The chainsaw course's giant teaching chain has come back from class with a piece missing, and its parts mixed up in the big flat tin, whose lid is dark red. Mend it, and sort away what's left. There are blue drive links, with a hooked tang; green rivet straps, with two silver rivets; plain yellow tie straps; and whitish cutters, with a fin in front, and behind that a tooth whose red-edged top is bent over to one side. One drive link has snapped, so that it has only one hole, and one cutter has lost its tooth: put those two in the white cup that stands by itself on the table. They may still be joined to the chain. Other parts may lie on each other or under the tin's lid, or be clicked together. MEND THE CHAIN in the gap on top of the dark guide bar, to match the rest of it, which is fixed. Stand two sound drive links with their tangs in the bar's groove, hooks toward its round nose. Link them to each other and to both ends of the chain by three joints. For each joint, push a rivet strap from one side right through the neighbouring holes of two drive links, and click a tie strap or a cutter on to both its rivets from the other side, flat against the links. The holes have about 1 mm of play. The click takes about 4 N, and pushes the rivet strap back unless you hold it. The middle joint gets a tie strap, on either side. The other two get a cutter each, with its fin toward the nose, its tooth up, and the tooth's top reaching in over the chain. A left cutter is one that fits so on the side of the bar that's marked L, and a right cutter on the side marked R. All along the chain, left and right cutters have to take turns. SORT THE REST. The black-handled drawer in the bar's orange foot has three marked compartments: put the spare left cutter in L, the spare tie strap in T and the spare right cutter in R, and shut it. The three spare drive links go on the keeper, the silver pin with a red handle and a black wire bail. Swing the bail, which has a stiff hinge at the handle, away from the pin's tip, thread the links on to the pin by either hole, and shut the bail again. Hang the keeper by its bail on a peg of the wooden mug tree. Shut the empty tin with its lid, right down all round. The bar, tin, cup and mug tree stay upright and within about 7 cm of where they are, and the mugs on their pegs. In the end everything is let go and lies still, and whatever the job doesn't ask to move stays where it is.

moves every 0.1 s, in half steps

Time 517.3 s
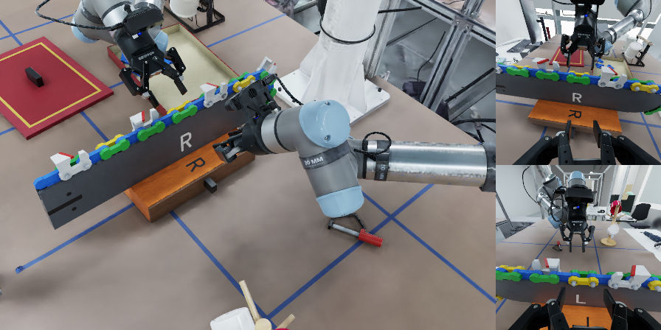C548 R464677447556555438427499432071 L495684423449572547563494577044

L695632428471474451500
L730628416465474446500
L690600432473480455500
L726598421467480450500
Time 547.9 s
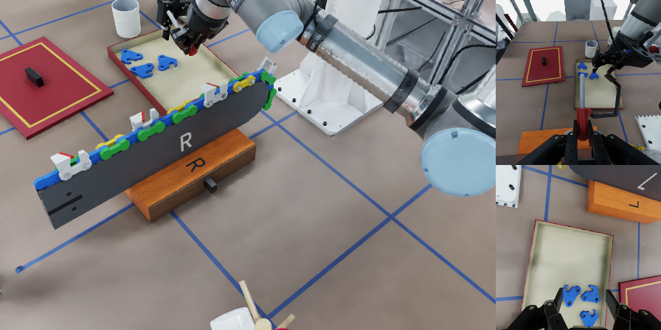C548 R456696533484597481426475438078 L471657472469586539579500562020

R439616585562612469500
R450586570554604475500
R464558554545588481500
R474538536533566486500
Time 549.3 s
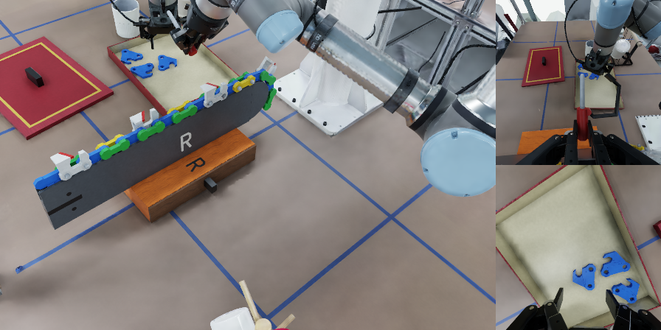C548 R447710544498599517401500487078 L471657472469586539579500562020

R500512500500500500482
R500524503500500500482
R500534503500500500482
R499540504
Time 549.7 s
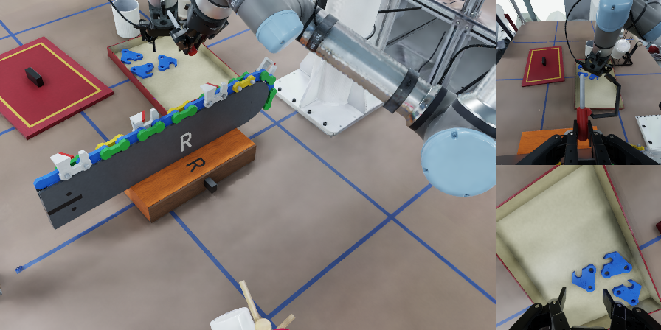C548 R447712545498599517401500487069 L471657472469586539579500562020

R499542504500500500491
R499542507
R500538506
R500534506
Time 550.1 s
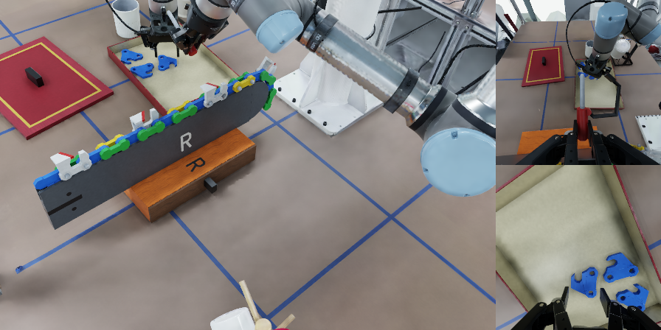C548 R447717545498599517401500487060 L471657472469586539579500562020

R500530506
R499528504
R500524503
R500520503
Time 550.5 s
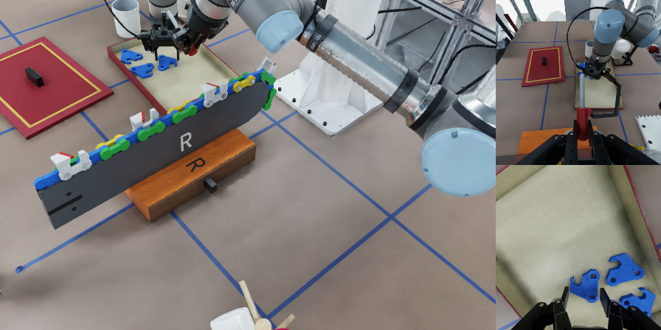C548 R447721546498598517401500487060 L471657472469586539579500562020

R500516503
R500514503
R500512503
R502510501
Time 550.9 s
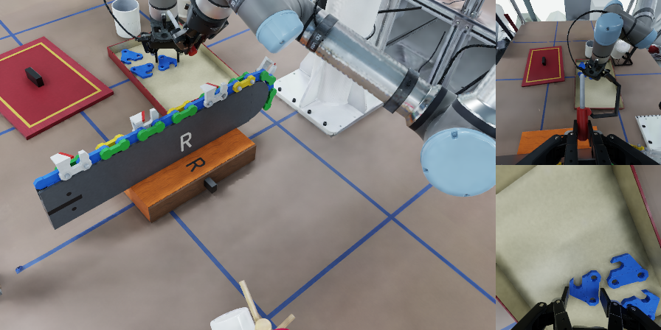C548 R447723546498599517401500487060 L471657472469586539579500562020

R502508501
R502506501
R500504500
hold
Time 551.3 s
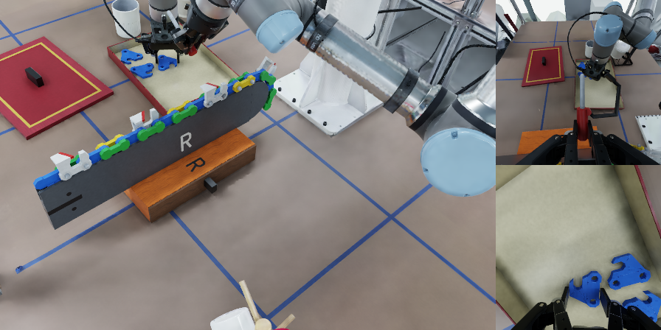C548 R447724546498598517401500487060 L471657472469586539579500562020

R500502500500500500460
R501500498500500500460
R501500498500500500460
hold
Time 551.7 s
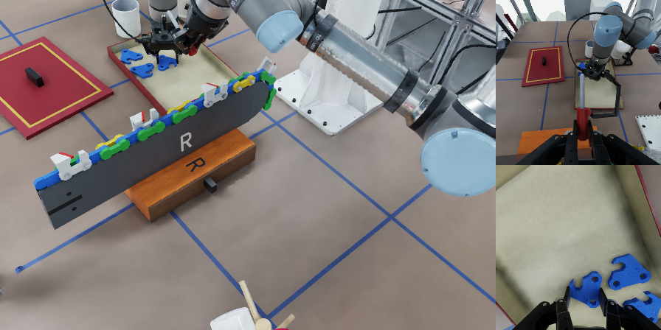C548 R447724546498599517401500487053 L471657472469586539579500562020

R500500500500500500460
R500500500500500500460
R499500502500500500460
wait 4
R501486498
R501472496
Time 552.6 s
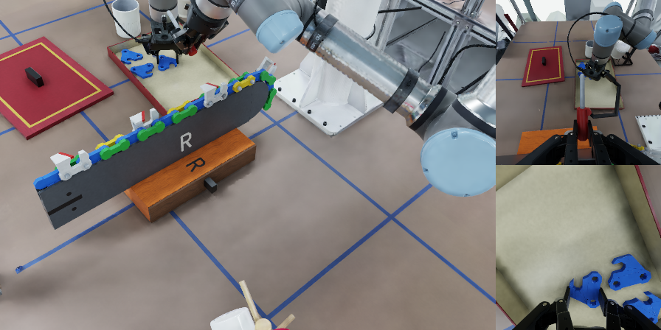C548 R447724546498599517401500487053 L471657472469586539579500562020

R501458493
R501450490
R501446490
R501444490
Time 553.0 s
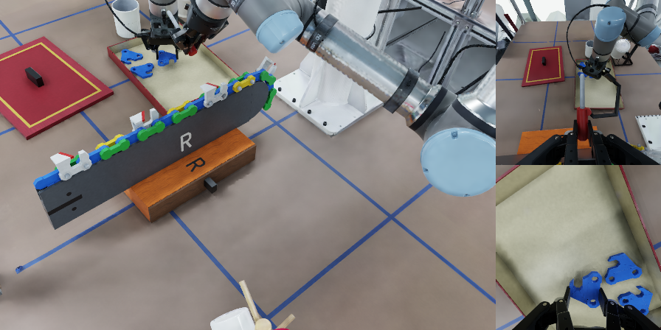C548 R447719546498598517401500487053 L471657472469586539579500562020

R501442490
R502440489
R503432476490490494490
R503424460478480489490
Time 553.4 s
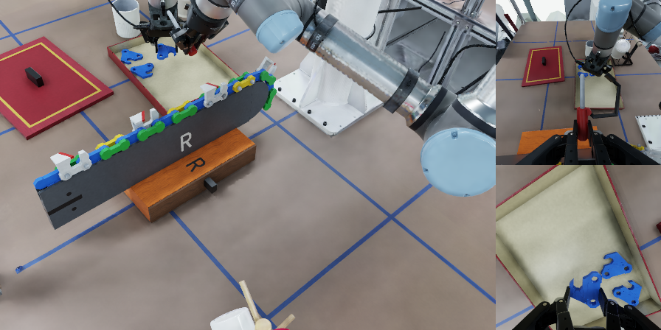C548 R447712544498599516401500486053 L471657472469586539579500562020

R505416449469470484490
R504412440462464480490
R506408436457460479490
R505406433456460478490
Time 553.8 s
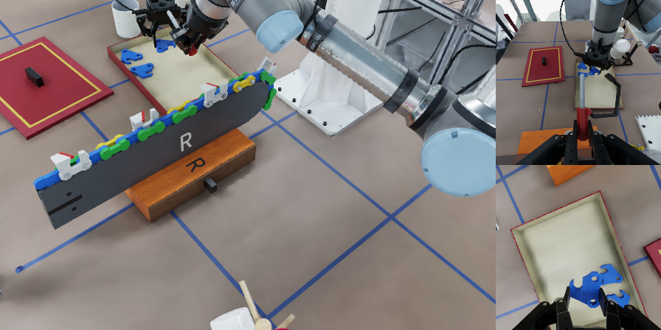C548 R448702537505600502404505472053 L471657472469586539579500562020

R505404433455458479490
R505404433453458481490
R505404433451460484490
R505404433451460486490
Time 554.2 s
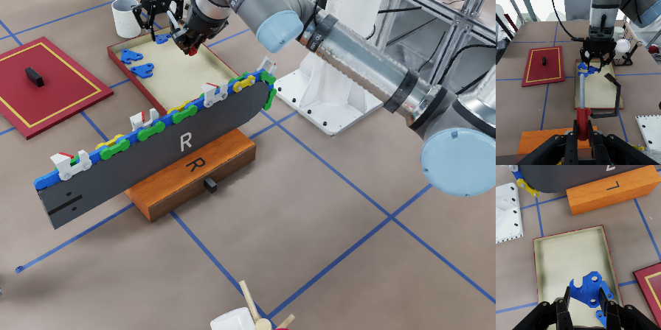C548 R448691529514598484411506455053 L471657472469586539579500562020

R505404433450460488490
R504404435450460491490
R503404433448462492490
R503404433447462494490
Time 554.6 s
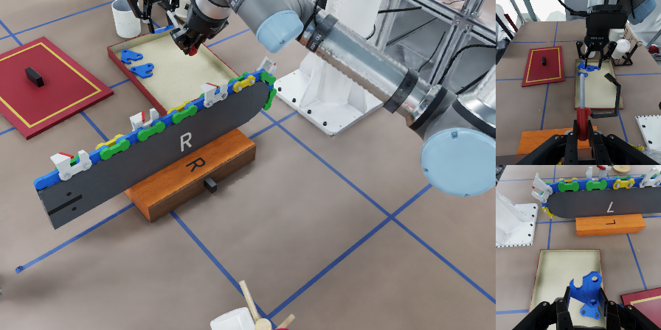C548 R449681522522593469418500442053 L471657472469586539579500562020

R503404433446464495490
R504404435446464495490
R504404435444466497490
R504404435445466500490
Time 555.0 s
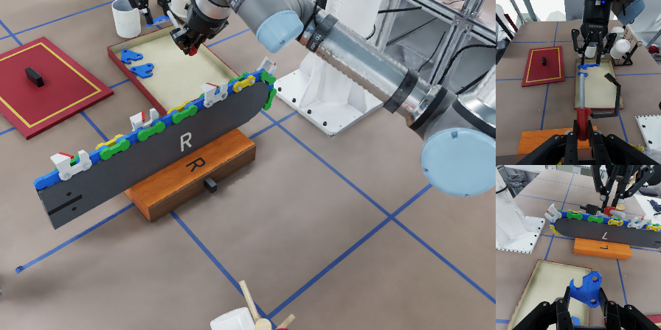C548 R449668513531582451429486431053 L471657472469586539579500562020

R504404435443468501490
R504404435442470503490
R507406432442470503490
R509410428444472504490
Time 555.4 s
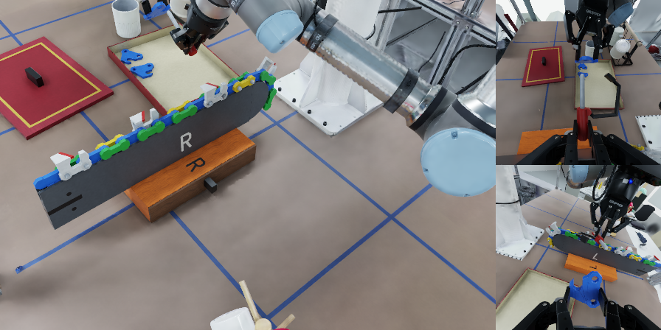C548 R450657505537569438438468428053 L471657472469586539579500562020

R512434441458478503490
R510458455470484503490
R509478468483492501490
R508490478492496501490
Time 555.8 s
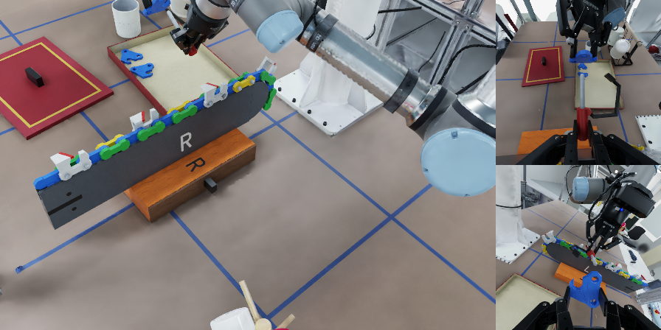C548 R451651499542560431444457429053 L471657472469586539579500562020

R506498484
R508500488
R506502490
R508502491
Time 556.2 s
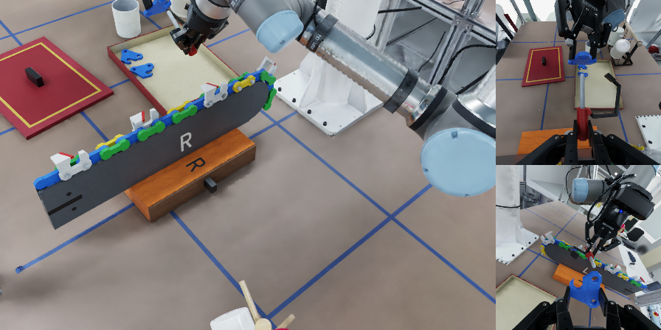C548 R452650498542559431444456429053 L471657472469586539579500562020

R505504491
R505504491
R505504491
R505504491
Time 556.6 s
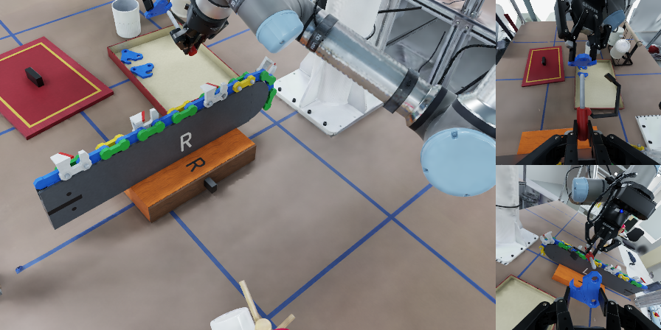C548 R452651497542559431444456429053 L471657472469586539579500562020

R507504492
R507504492497500500490
R507504492
R507502492
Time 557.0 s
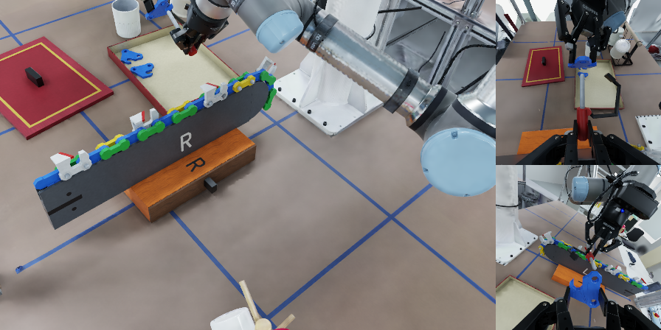C548 R453651496542558431444456429053 L471657472469586539579500562020

R507502492
R505500494
R502500494
R501500496
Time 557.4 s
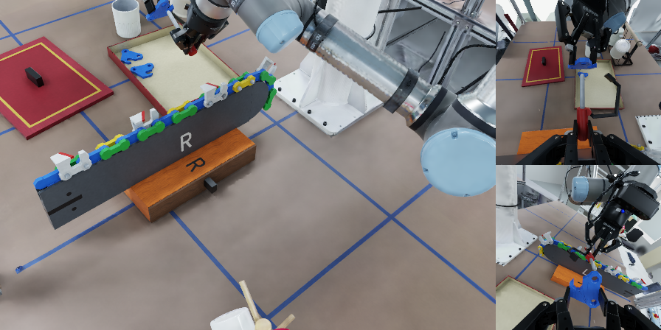C548 R453652496542558430444456430053 L471657472469586539579500562020

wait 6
R504500495
R508502488
R512502484
R514504478
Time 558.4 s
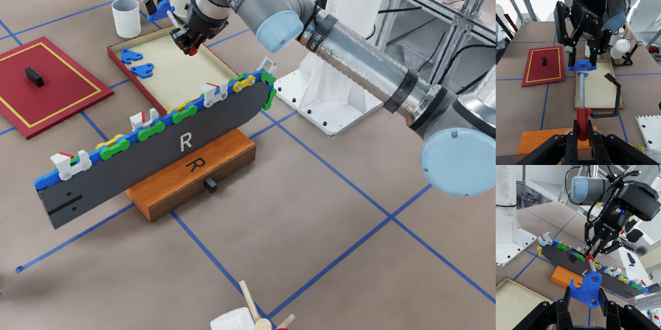C548 R454652494542558430445455430053 L471657472469586539579500562020

R513506479
R511506481
R509508484
R509508487
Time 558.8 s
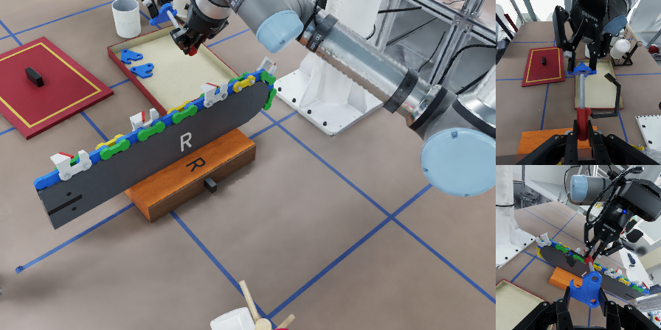C548 R456652492542558430445455430053 L471657472469586539579500562020

R508508488
R508508488
R508508488
R508508488
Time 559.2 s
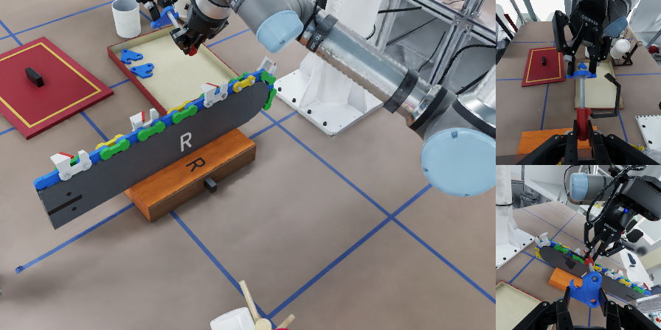C548 R457653491542558430445455430053 L471657472469586539579500562020

R508508488
R511510488
R508508491
R508508491
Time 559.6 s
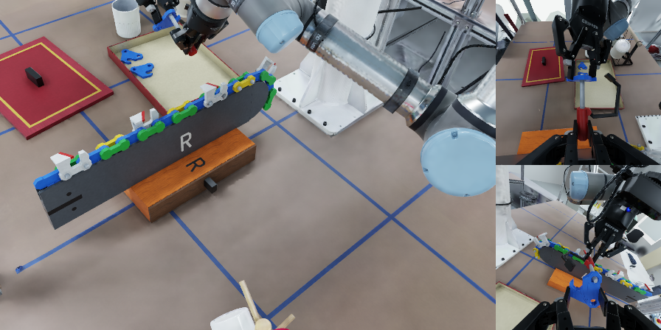C548 R458654489542558430445455430053 L471657472469586539579500562020

R506508490
R506508490
R506508490
R506508490
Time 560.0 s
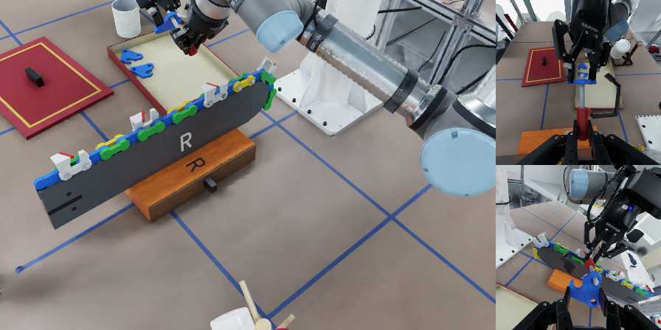C548 R459655488542558430445455430053 L471657472469586539579500562020

R508506491
R507506492
R507506492
R505506494
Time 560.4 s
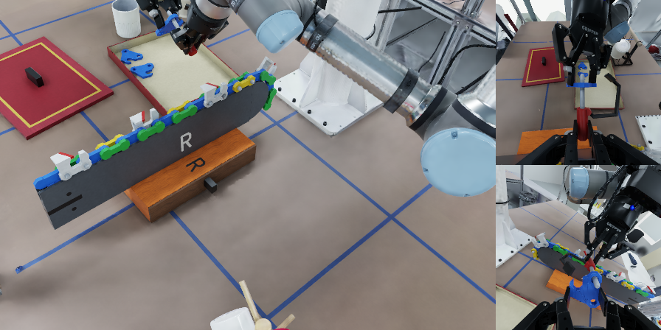C548 R459655487542558430445455430053 L471657472469586539579500562020

R504506493
R502504494
R502504494
R504504495
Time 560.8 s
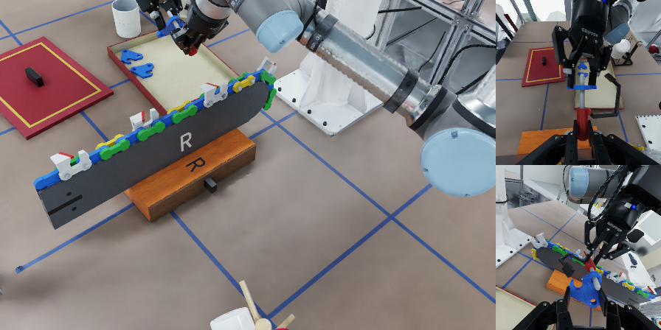C548 R460656486542558430445455430053 L471657472469586539579500562020

R504504495
R504504495
R504504495
R502504494
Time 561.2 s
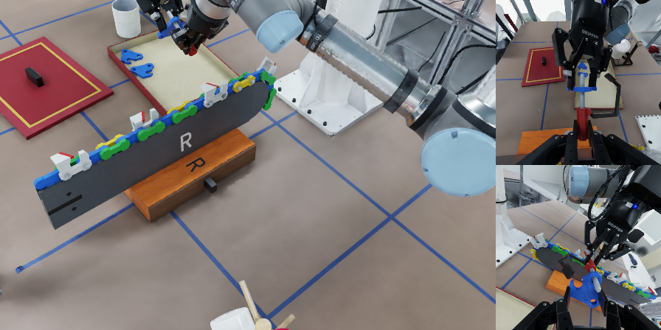C548 R461656486542558430445455430053 L471657472469586539579500562020

R502506494
R502504494
R503504497
hold
